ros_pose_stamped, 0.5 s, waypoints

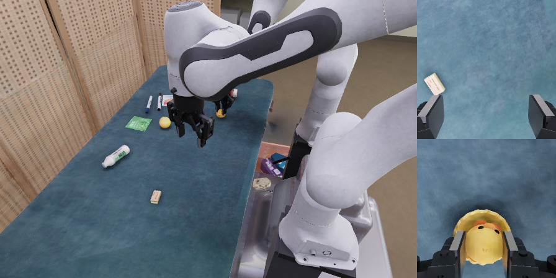R 415 -247 43, 0 2 -100, -92 39 0, 26. L 354 240 290, 0 0 -100, -95 32 0, 63. Camera 129 738 767, 25 -71 -66, -94 -34 0
right_pose: {position: {x: 0.4155, y: -0.2471, z: 0.0425}, orientation: {x: -0.553, y: 0.833, z: 0.006, w: 0.006}}
right_gripper: {position: 0.0264}
left_pose: {position: {x: 0.3540, y: 0.2404, z: 0.2898}, orientation: {x: -0.581, y: 0.814, z: 0.000, w: 0.001}}
left_gripper: {position: 0.0628}

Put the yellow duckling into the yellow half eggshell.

right_pose: {position: {x: 0.4154, y: -0.2498, z: 0.0429}, orientation: {x: -0.559, y: 0.829, z: 0.000, w: 0.003}}
right_gripper: {position: 0.0003}
left_pose: {position: {x: 0.3542, y: 0.2405, z: 0.2898}, orientation: {x: -0.581, y: 0.814, z: 0.001, w: 0.001}}
left_gripper: {position: 0.0627}
